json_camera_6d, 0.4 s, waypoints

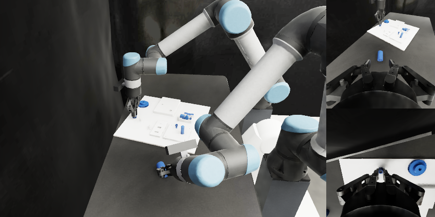R -143 20 1304, -1 84 54, 32 -51 80, 14. L 30 201 891, -27 18 95, 93 -20 30, 59. Camera 771, 0 -84 -55
{"right": {"position": [-0.143, 0.020, 1.304], "rotation": [-0.947, -0.182, 0.265, 0.321, -0.506, 0.800], "gripper": 0.014}, "left": {"position": [0.030, 0.201, 0.891], "rotation": [-0.240, -0.963, 0.119, 0.933, -0.196, 0.301], "gripper": 0.059}}

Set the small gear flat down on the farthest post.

{"right": {"position": [-0.143, 0.025, 1.307], "rotation": [-0.947, -0.180, 0.267, 0.321, -0.508, 0.799], "gripper": 0.000}, "left": {"position": [0.030, 0.201, 0.891], "rotation": [-0.241, -0.963, 0.119, 0.933, -0.196, 0.301], "gripper": 0.060}}
